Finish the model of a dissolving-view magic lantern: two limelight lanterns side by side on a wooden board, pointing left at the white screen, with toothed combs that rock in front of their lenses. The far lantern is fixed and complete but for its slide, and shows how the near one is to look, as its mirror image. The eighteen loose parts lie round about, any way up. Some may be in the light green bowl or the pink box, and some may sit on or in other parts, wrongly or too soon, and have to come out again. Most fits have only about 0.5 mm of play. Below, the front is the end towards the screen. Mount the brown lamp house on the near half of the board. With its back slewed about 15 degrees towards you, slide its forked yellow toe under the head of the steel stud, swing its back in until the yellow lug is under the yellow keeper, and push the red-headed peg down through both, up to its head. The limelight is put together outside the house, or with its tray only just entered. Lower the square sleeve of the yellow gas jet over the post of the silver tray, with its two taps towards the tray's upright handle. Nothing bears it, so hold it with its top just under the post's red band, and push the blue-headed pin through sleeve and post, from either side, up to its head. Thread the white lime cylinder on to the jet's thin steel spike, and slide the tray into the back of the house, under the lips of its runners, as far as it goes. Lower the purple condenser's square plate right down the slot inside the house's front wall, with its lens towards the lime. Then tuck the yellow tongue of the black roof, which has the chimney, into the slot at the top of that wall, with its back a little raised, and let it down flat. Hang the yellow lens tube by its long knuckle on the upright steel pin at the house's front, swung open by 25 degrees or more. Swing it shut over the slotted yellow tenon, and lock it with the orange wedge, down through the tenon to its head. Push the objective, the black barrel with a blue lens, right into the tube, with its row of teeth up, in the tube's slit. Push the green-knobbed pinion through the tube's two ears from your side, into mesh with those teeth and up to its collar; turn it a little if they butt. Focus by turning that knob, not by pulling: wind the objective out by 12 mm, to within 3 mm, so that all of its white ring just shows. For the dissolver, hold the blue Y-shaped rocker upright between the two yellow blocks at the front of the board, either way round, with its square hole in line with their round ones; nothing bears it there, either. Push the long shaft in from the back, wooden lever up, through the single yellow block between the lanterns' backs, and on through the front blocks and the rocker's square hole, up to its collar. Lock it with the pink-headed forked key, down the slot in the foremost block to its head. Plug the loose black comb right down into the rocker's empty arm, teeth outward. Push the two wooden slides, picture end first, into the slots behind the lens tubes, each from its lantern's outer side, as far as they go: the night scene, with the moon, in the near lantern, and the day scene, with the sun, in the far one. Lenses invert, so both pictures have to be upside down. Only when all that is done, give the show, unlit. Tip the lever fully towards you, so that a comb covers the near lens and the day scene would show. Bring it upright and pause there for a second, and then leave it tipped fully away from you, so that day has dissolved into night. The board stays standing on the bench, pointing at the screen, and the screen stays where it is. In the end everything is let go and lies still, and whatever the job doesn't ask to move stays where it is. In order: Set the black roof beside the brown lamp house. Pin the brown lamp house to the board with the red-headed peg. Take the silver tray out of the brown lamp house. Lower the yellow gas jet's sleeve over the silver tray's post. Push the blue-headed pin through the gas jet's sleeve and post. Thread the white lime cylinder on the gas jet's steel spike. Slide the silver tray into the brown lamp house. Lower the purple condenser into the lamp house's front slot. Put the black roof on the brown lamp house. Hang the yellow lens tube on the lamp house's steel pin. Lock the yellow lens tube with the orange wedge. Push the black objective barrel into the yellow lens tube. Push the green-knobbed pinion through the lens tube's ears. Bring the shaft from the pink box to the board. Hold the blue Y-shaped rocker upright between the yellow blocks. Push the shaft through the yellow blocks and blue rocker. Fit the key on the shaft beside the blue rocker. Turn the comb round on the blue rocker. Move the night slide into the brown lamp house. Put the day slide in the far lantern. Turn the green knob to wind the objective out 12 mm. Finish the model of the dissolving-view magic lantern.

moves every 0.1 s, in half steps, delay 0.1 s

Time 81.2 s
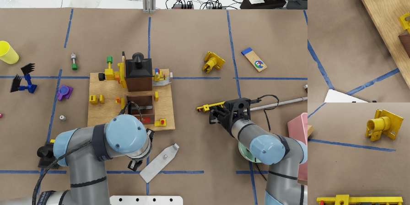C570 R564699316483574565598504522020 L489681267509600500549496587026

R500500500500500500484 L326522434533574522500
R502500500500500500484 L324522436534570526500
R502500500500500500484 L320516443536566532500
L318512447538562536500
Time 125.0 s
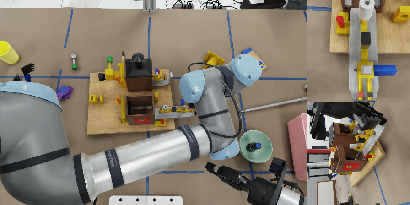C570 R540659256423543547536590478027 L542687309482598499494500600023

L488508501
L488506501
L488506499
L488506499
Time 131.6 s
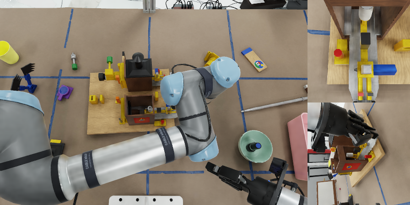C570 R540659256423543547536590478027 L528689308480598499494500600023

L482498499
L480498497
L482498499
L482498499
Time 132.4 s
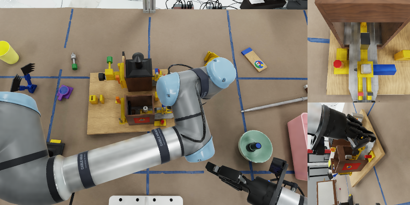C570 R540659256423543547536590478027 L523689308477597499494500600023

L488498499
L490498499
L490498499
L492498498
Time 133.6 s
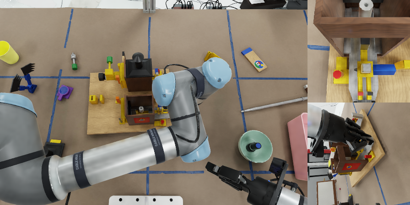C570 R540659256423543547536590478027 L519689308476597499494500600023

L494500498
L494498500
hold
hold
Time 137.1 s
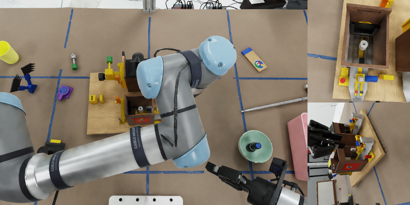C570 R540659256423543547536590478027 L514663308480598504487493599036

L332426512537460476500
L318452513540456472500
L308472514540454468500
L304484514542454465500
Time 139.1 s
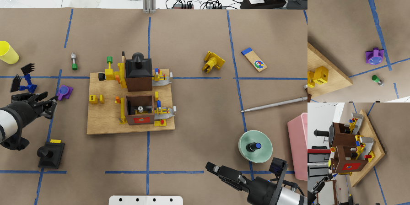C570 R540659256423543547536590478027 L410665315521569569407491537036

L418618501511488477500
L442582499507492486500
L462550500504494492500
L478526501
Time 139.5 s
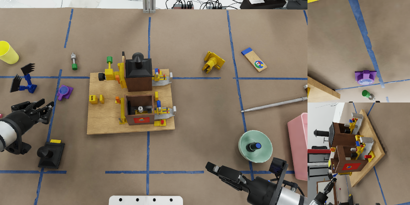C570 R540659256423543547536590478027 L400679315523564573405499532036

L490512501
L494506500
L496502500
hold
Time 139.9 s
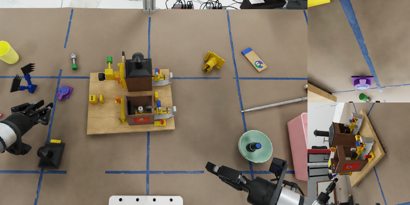C570 R540659256423543547536590478027 L398682315524563574405500530036

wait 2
L503522514
L508544528
L512564539
L515576549
L517572549
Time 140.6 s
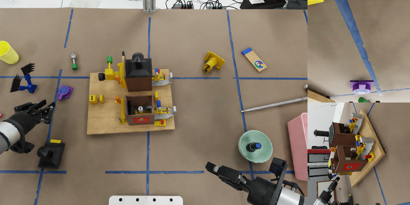C570 R540659256423543547536590478027 L398687318523563574405500530036

L515566547
L515552543
L514542539
L512530531
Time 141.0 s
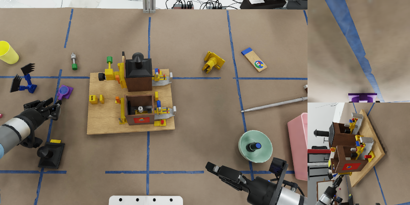C570 R540659256423543547536590478027 L400694323523563574405500530036

L509520523
L507514518
L505508514
L503506510
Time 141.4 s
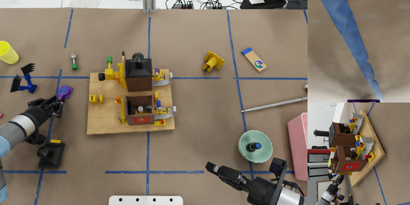C570 R540659256423543547536590478027 L401698326523563574405500530036

L502502506
L502502504500500500464
L502500502500500500464
L502500502500500500464
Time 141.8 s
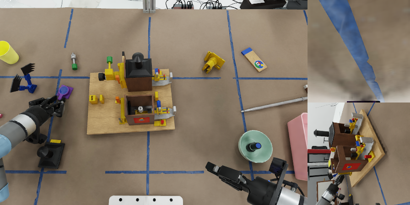C570 R540659256423543547536590478027 L401699327523563574405500530036

hold
L500500502500500500478
L500500502500500500486
L500500500500500500486
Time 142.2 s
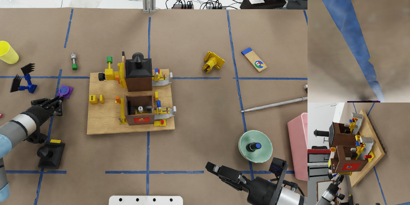C570 R540659256423543547536590478027 L402699327523563574405500530014

L500500500500500500486
hold
L500474500
L500450500
L500424498
L498410498
L498396498
L498388498
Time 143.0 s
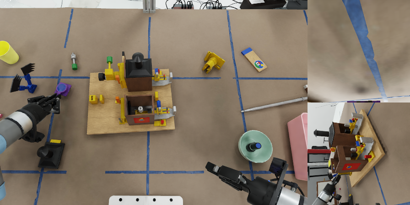C570 R540659256423543547536590478027 L402691328523563574405500530014

L498366498
L498346498
L498328498
L498318498
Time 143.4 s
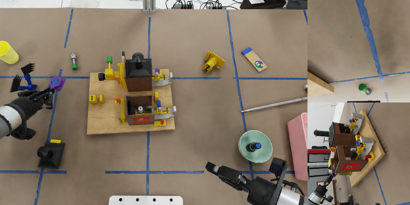C570 R540659256423543547536590478027 L402678328523563574405500530014

L498312498
L498308498
L498308498
L498306496
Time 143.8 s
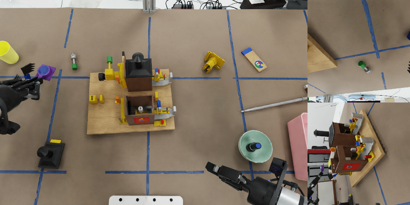C570 R540659256423543547536590478027 L402654328523563574405500530014

L502312496500502502490
L506316494498502504490
L529342488493508518490
L551364481486512531490
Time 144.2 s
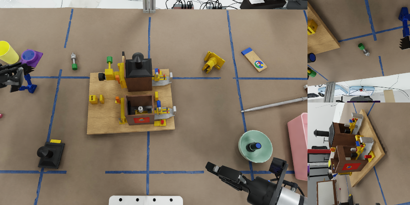C570 R540659256423543547536590478027 L402631328523564574405499531014

L591404473475522554490
L622438463468528574490
L646464455459536587490
L659480448452542595490
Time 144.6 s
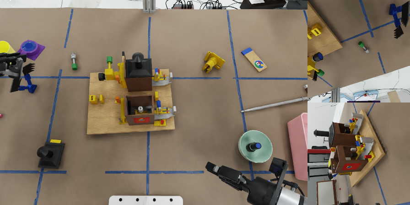C570 R540659256423543547536590478027 L412619326515573566409484538014

L671488442444548598490
L681490439438552602490
L689492437430556600490
L694488434424558601490
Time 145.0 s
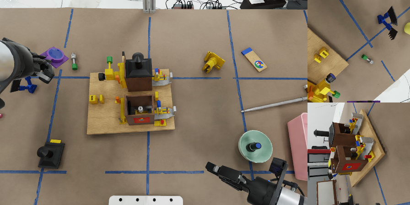C570 R540659256423543547536590478027 L430618321494586550427462557014

L696484432420560595490
L692482432417558587490
L686482435413556579490
L683486437410554574490
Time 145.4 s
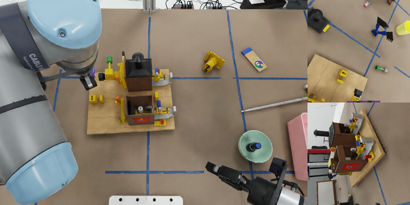C570 R540659256423543547536590478027 L453618314467591525461462584014

L663508444418546563490
L645530451425540555490
L606570464444530539490
L575606473460520526490
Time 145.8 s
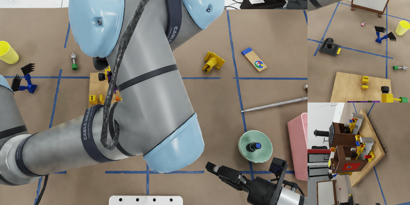C570 R540659256423543547536590478027 L473619308445583504487487598014

L545640483475512516490
L527664490487506509490
L512658493494504504490
L500650496
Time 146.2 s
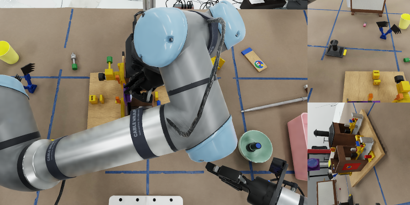C570 R540659256423543547536590478027 L480634306438578497494499600014

L494626496
L490606497
L490574497
L492548496
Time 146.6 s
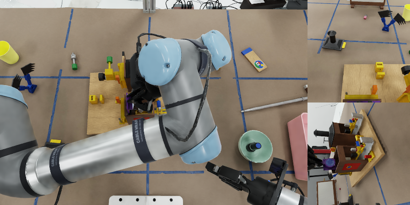C570 R540659256423543547536590478027 L480648306437578497495500600014

L496528498
L498516498
L498510498
L498506498
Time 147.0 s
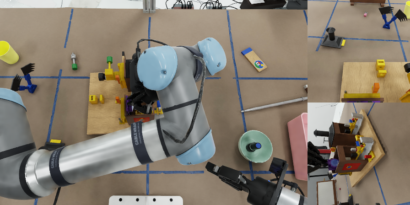C570 R540659256423543547536590478027 L479654306437578497495500600014

hold
hold
hold
hold
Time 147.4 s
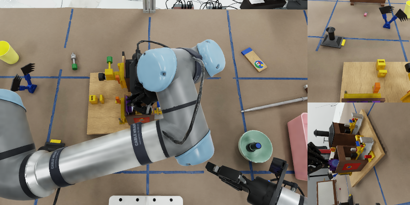C570 R540659256423543547536590478027 L479655305437578497495500600014

hold
L500498500
L500500500
L498502500
L498506500
L498506500
L498508500
L498508500
L498510500
L500508500
L500508500
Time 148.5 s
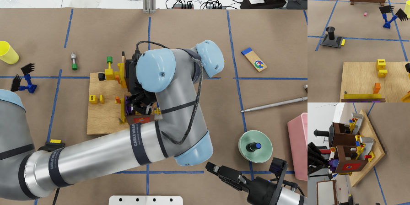C570 R540659256423543547536590478027 L479655305437578497495500600014

L500510500
L500510500
L500510500
L500510500
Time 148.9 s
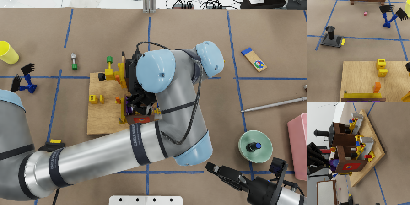C570 R540659256423543547536590478027 L479656305437578497495500600014

L500512500
L500512500
L498512500
L498508500
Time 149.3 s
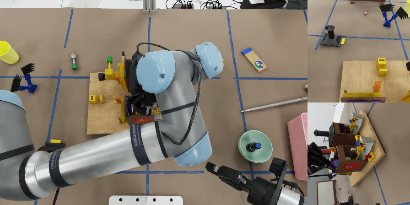C570 R540659256423543547536590478027 L479657305437578497495500600014

L498506500
L500506500
L500504500
hold
hold
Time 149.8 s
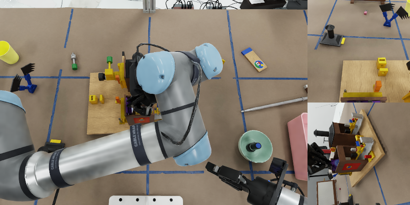C570 R540659256423543547536590478027 L479658305437578497495500600014

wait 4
L500506500
L500512500
L500516500
L500516500
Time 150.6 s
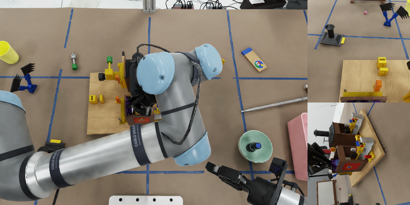C570 R540659256423543547536590478027 L479658305437578497495500600014

L500516500
L500516500
L500516500
L500516500
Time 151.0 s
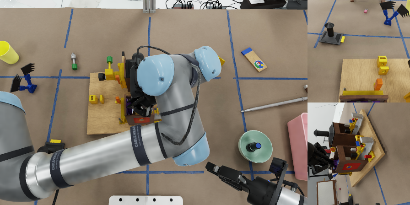C570 R540659256423543547536590478027 L479660305437578497495500600014

L500514500
L500512500
L500510500
L500510500
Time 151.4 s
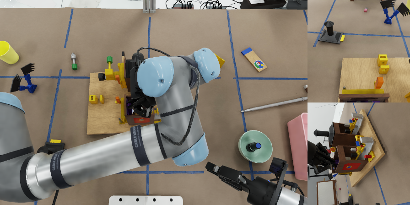C570 R540659256423543547536590478027 L479662305437578497495500600014

L500508500
L500508500
L500508500
L500508500
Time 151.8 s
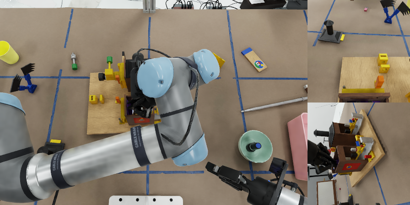C570 R540659256423543547536590478027 L479663305437578497495500600014

L500508500
L500508500
L500508500
L500508500
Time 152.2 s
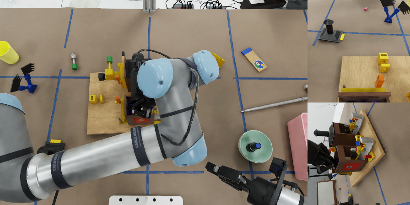C570 R540659256423543547536590478027 L479664305437578497495500600014

L500508500
L500508500
L500508500
L500506500
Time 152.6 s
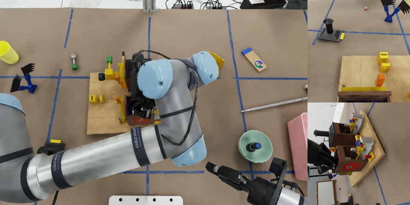C570 R540659256423543547536590478027 L479665305437578497495500600014

L500504500
hold
hold
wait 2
L500500500500500500514
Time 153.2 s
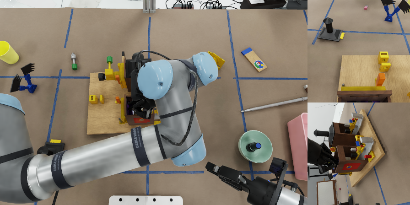C570 R540659256423543547536590478027 L479666305437578497495500600014

L500500500500500500511
L500500500500500500511
L500500500500500500511
hold
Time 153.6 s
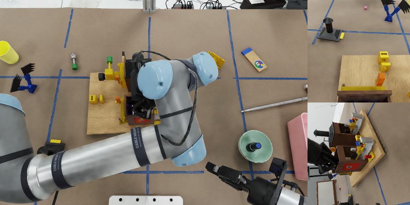C570 R540659256423543547536590478027 L479666305437578497495500600020

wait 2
L516480501
L532458500
L548440501
L560424502
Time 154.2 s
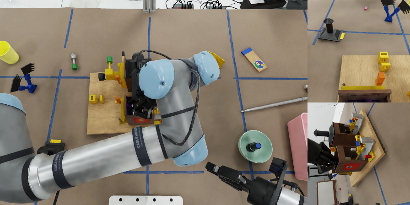C570 R540659256423543547536590478027 L480664305437578497495500600025

L533430516514482503500
L502440528528464506500
L458456543547440511500
L427468550561424514500
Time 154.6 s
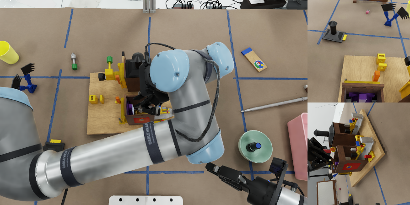C570 R540659256423543547536590478027 L484657306436577497489495599025

L401478554569412518511
L385486555575404520511
L377494548577400521519
L374498542579398521519
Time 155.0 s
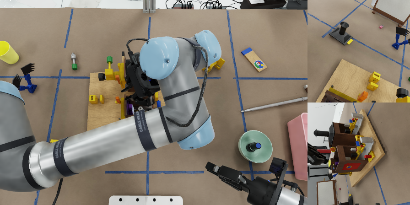C570 R540659256423543547536590478027 L474654313432573495458467585029

L372500532580396523510
L369502526580394525508
L369504520578394527500
L371504514578394529500
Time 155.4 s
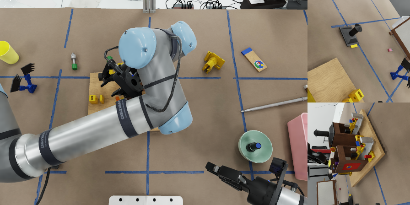C570 R540659256423543547536590478027 L461654316429570489435443551044

L372506506576396531500
L374508500576396533500
L375510493574396536500
L377510487572396538500
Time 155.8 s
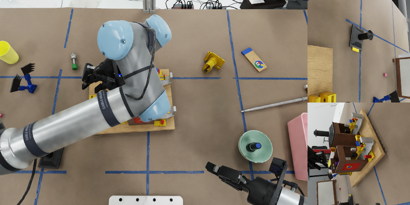C570 R540659256423543547536590478027 L445655318428566480433426499044

L379512481571396540500
L382514475571394542500
L386516467567394546500
L389518461565394548500
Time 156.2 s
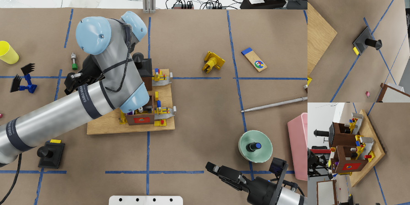C570 R540659256423543547536590478027 L430657316429563468456425450044

L395520454561394550500
L401522448559394553500
L408526441555392555500
L414528435552392557500
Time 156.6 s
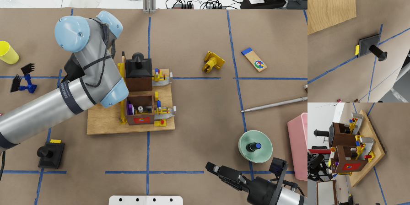C570 R540659256423543547536590478027 L416660310435559452506441420044

L422532429546390559500
L429536424542390560500
L439540420536388560500
L449544417532386560500
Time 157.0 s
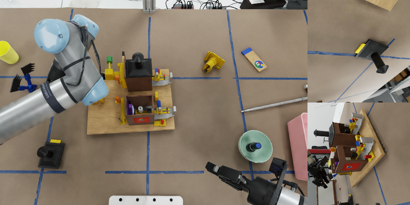C570 R540659256423543547536590478027 L406664301447556436555465424044

L465552410522384559500
L478560405515382557500
L497562412507394544500
L511564419500406532500
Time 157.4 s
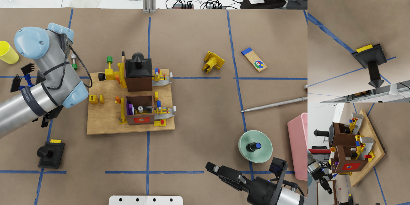C570 R540659256423543547536590478027 L401670290469553421590489457044

L515546443499434518500
L512530465499456510500
L509516481500476504500
L505508490500488502500
